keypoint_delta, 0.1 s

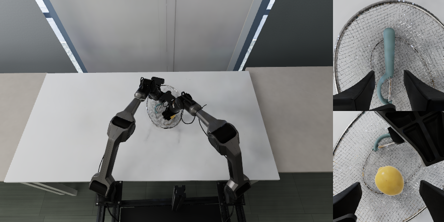R 12 957 568, -28 91 30, 66 -5 75, 90. L -50 980 666, 21 94 26, 92 -10 -38, 46. Camera 1058, -1 86 51, 100 1 0

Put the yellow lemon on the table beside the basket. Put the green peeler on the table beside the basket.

R498523503507502502502503495 L507517505497498508504498502
